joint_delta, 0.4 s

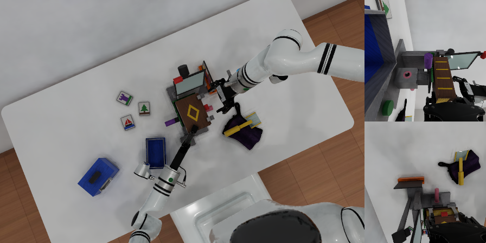R joints 75 69 -155 -72 -62 -57 -47, 381 -98 196, 2 34 -94, -100 6 0, 61. L joints -16 -114 156 34 155 -66 81, 331 1 133, 58 -81 0, 0 0 100, 40. Camera 275 76 1087, 10 -6 -99, -44 -90 1

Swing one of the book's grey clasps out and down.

R500500500500500500500501 L482488502449501479478484
